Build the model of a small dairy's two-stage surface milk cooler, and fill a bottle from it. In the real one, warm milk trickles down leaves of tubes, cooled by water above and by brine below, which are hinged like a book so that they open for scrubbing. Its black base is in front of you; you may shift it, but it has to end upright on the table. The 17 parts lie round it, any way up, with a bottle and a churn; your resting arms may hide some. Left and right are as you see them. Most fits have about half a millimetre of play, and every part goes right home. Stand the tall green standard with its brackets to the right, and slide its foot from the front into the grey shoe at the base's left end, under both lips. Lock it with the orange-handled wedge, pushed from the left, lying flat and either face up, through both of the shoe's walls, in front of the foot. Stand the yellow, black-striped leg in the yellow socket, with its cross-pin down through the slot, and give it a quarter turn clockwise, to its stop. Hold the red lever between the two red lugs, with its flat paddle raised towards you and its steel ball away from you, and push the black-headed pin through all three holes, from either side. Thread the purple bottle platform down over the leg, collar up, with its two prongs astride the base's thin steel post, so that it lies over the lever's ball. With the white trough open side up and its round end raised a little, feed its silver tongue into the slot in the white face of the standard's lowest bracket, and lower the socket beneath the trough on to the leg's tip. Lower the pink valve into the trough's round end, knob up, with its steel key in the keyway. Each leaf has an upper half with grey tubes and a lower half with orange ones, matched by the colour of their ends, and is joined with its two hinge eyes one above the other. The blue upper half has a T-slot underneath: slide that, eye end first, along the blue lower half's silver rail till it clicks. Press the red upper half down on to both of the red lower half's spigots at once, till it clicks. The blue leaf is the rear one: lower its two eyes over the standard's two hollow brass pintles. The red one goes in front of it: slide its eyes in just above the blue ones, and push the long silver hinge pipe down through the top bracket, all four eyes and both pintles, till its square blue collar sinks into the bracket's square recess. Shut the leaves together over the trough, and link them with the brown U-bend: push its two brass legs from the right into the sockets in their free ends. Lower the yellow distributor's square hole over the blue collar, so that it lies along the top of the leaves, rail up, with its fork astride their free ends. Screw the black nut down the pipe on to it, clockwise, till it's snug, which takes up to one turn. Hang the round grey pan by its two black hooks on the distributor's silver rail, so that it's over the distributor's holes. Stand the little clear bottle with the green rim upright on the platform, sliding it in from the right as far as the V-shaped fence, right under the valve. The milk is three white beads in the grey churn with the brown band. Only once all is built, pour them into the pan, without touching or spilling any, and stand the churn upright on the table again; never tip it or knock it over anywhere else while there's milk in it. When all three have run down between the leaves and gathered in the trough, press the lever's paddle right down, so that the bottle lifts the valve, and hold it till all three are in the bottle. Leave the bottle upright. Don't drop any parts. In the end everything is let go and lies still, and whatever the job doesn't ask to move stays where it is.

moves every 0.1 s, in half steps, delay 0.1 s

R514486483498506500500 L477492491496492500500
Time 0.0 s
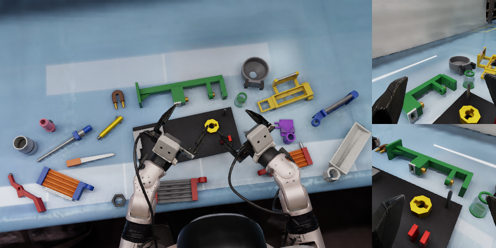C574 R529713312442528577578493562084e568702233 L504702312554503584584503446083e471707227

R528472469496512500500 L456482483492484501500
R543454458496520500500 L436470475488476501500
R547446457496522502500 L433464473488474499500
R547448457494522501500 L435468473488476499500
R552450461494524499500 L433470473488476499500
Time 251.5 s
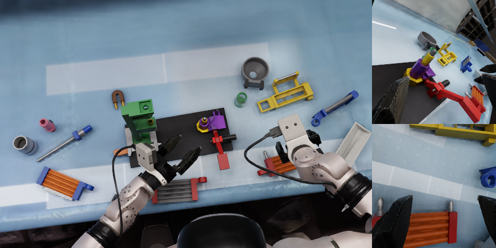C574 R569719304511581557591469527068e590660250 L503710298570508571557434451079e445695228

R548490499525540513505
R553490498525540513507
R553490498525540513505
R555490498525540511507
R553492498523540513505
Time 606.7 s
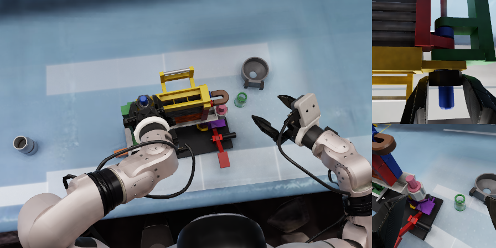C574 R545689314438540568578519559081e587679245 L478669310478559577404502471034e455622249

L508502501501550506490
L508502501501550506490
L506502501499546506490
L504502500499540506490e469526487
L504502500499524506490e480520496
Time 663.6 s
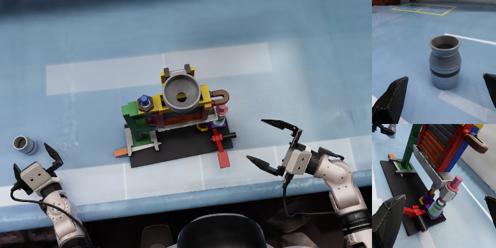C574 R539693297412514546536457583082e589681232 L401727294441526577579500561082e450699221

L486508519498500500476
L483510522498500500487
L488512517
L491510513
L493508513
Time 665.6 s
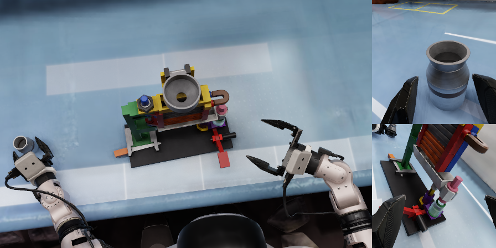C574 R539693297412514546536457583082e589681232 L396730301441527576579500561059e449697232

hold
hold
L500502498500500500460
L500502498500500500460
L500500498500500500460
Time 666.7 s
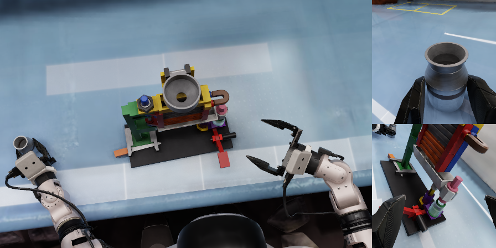C574 R539693297412514546536457583082e589681233 L396729301442527577580500560041e449697232

hold
R489478507495498510500 L500476500
R478456514490496517500 L502450500
R466430520485492527500 L519414506502510500490
R457422522480490532500 L534388518504520500490
R455416523478490536500 L556376522504532500490
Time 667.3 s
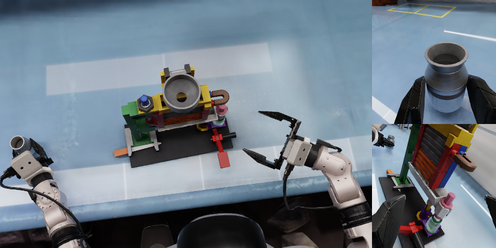C574 R534684300410506543538464585082e589680237 L397722299444529578581501558041e446695225

R455416523476490538500 L570374526506538499490
R457416523474492537500 L578376525506542499490
R457416525474492537500 L580378523506542499490
R457418523476492536500 L580386519504544498490e477464493
R459422526476490534500 L579394517504544498490e479466504
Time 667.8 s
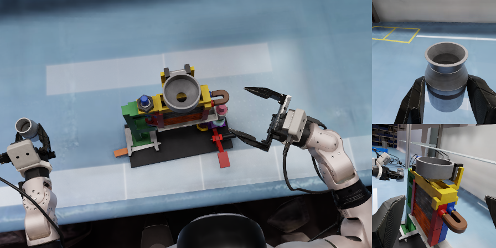C574 R524663306408485537538489592082e586679248 L413697304470529591595501531041e439686217

R470442521481492526500 L567410513504540498490
R478460518484496520500 L561418513506536501490
R487476513489498513500 L547436509506528499490
R491484507493498507500 L547438509504528498490
R496494504 L551436510504532498490
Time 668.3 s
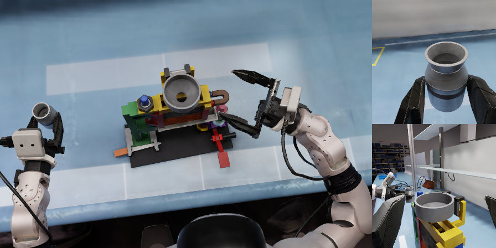C574 R518652309410474535534506594082e583678256 L428682307498529596600501502041e435679219

R498498502 L543442509506526501490
R498496502 L543446509506528499490
R498496502 L549444511504530498490
R498496502 L539452510504526498490
L539460508500526496490
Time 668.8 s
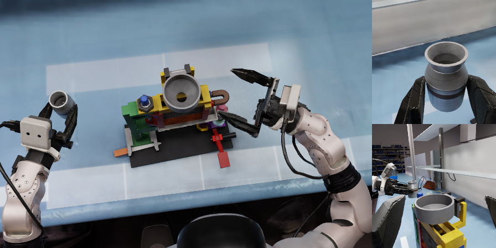C574 R518652309410473535534507594082e582678257 L441671309522528593597502476041e432672223

L547454509502530496490
L537458508502524498490
L539464510502526496490
L547458511502532496490e502478540
L535464510502524496490
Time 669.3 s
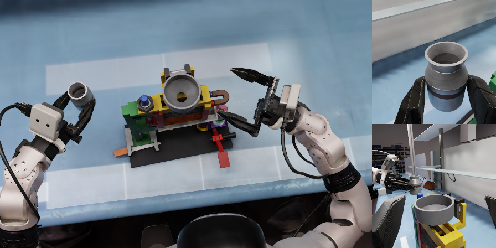C574 R518652310410473535534507594082e582678257 L452663310544528586589502454041e431665229

L535474510498524498490
L543474513498530500490
L531472511502522498490
L533484514498522498490
L547478515498530498490
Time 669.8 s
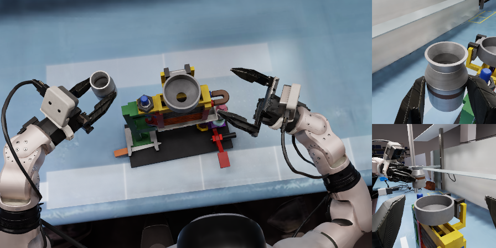C574 R518652310410473535534507594082e582678257 L464656312563527573575502434041e432661239

L563466517502540498490
L561480517498540500490
L560490519498540502490
L560492519500538500490
L537496514500524500490
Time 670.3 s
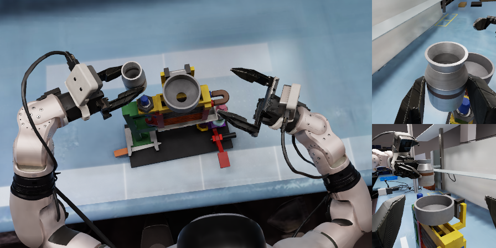C574 R518652310410473535534507594082e582678257 L479651314583528548550501413041e438659252

L531498511502520500490
L533494510504522498490
L539492510504524498490
L527490511504516498490
L521490510504512498490
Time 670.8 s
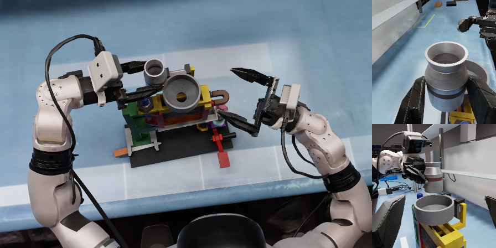C574 R518652310410473535534507594082e582678257 L488653316591529531533499406041e444658260

L519490508506512499490
L519488506506512499490
L517486506506510499490
L517486506504510498490
L519486506504510496490
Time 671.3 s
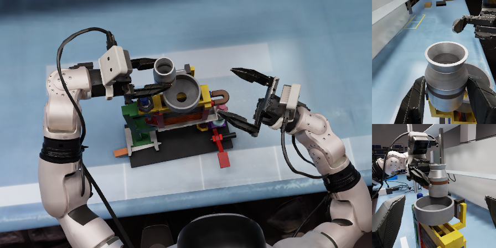C574 R518652310410473535534507594082e582678257 L492654317593529523524499403041e448657263

L515486506504508496490
L510486503506504499490
L506486503
L506484501
L506484501
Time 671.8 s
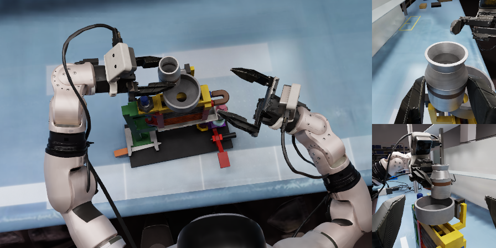C574 R518652310410473535534507594082e582678257 L494654317594528520521499402041e450656265

L506484501
L504488500
L502492500
L500494502
L500494502
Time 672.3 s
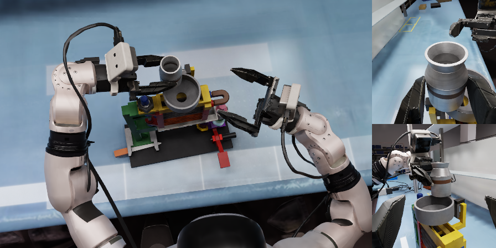C574 R518652310410473535534507594082e582678257 L494653317594528520520501402041e450656265

hold
hold
hold
L498500504511500509490
L493500507522500519490
L491500509529500527490
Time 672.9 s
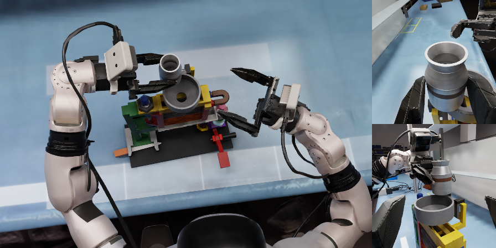C574 R518652310410473535534507594082e582678257 L494652318593529521520506402041e451655265

L489502509529498529490
L489502509529498529490
L489504511531500530490
L489502511531500530490
L489502511531500530490
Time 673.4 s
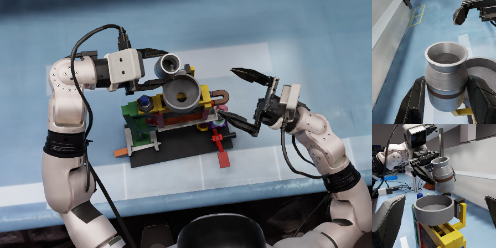C574 R518652310410473535534507594082e582678257 L492652320586542529516531406041e450653265

L491502509531498530490
L493502507531498530490
L493502505531498530490
L495502506531500530490
L495502506531500530490
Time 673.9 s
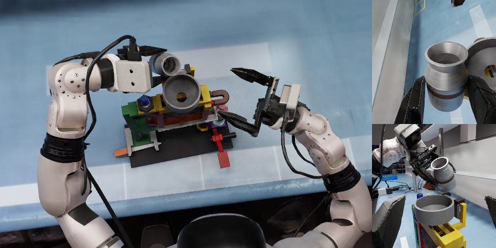C574 R518652310410473535534507594082e582678257 L491652321576551540507555416041e448652263

L495502506531500530490
L493500505533498528490
L495500506533498528490
L498504504531498528490
L498510502529498529490
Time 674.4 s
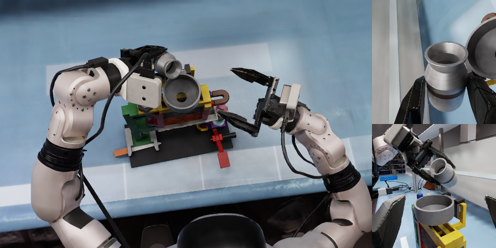C574 R518652310410473535534507594082e582678257 L490651322565555553493574433041e446651261

L498512500529498527490
L498512500531498528490
L498512500531498528490
L498510502531498528490
L498508502529498527490
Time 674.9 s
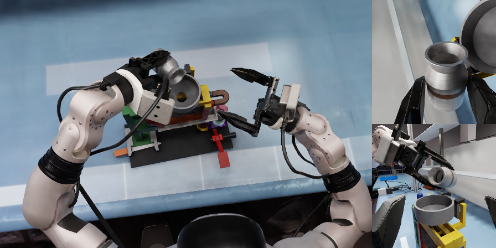C574 R518652310410473535534507594082e582678257 L491653322554553565476584451041e443652258

L498506502529498527490
L498504500531496528490
L498502500531496528490
L498502500529496525490
L496500500528496523490
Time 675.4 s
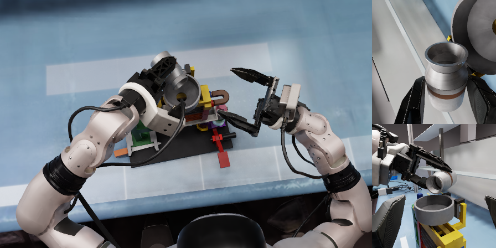C574 R518652310410473535534507594082e582678257 L492653320544547577457586472041e441651256

L494500501522496519490
L494500503517496514490
L494502503513496509490
L494502503513496507490
L494500503513496509490
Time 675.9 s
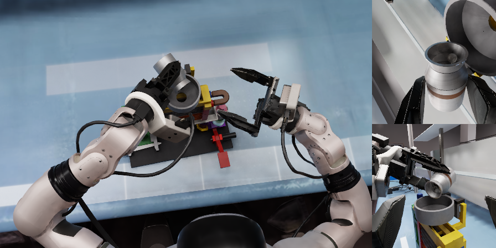C574 R518652310410473535534507594082e582678257 L493653319539541583446583484041e441651255

L494500503513496509490
L492500503513494509490
L494498501513494507490
L494500501513496509490
L494502503513496509490
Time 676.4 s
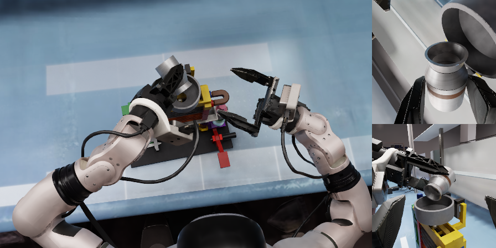C574 R518652310410473535534507594082e582678257 L494653319536536586440580492041e440652255

L492502503513496509490
L494500503513496509490
L494500501513496509490
L494500503513496509490
L494500501513496507490
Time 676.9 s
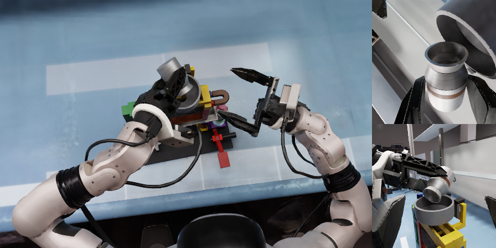C574 R518652310410473535534507594082e582678257 L494653318533531589434575499041e440652254

L494502503513496507490
L494502501513496509490
L494500501513496509490
L494500501513496509490
L494498501513496509490
